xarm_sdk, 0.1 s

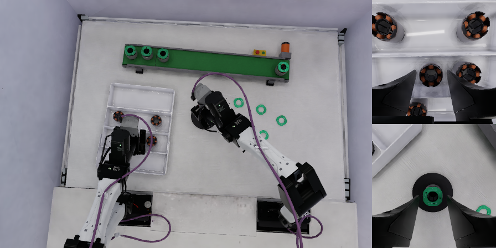R 365 17 68, 44 46 -77, 72 -69 0, 54. L 249 284 42, 64 -5 -77, -8 -100 0, 61. Camera 159 77 1064, 15 1 -99, 5 -100 0
right.set_servo_cartesian([365.2, 16.6, 68.5, -179.9, -40.0, 46.1])
right.set_gripper_position(494)
left.set_servo_cartesian([248.8, 283.7, 42.2, -180.0, -40.1, -4.4])
left.set_gripper_position(559)

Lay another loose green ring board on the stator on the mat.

right.set_servo_cartesian([365.2, 16.6, 68.5, -179.8, -40.0, 46.2])
right.set_gripper_position(509)
left.set_servo_cartesian([248.8, 283.8, 42.2, -180.0, -40.1, -4.4])
left.set_gripper_position(561)
